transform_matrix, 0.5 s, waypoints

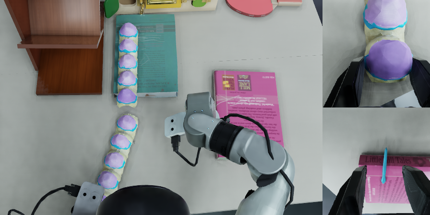R 309 -164 56, -2 -26 -96, 100 -2 -1, 40. L 173 93 14, 60 -23 -76, -34 -94 2, 45. Camera 17 -2 854, 42 -5 -91, -3 -100 5
right matrix: 0.015 1.000 -0.016 0.309 0.965 -0.019 -0.262 -0.164 -0.263 -0.011 -0.965 0.056; gripper: 0.040
left matrix: 0.722 -0.338 0.603 0.173 -0.248 -0.941 -0.230 0.093 0.646 0.016 -0.764 0.014; gripper: 0.045

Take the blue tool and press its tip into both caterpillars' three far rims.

right matrix: 0.023 1.000 -0.021 0.309 0.965 -0.028 -0.262 -0.169 -0.262 -0.014 -0.965 0.041
left matrix: 0.731 -0.342 0.590 0.171 -0.265 -0.940 -0.216 0.095 0.628 0.001 -0.778 0.012; gripper: 0.039
